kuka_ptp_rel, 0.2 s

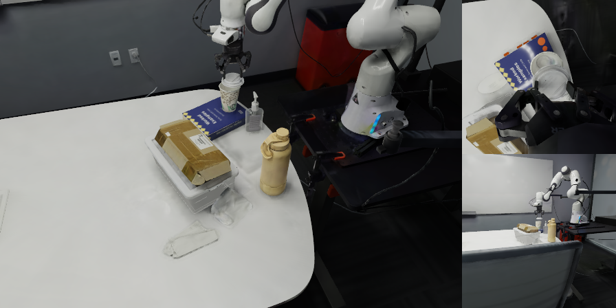R joints -99 28 49 -133 -42 147 -100, 351 -370 220, 0 -1 -100, -99 15 0, 64. Camera 704 735 935, -21 -68 -70, -95 30 0

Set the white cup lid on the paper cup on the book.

PTP_REL {A1 0.80, A2 1.86, A3 -1.59, A4 1.78, A5 -1.03, A6 -0.05, A7 -0.38}
GRIP(23.8)
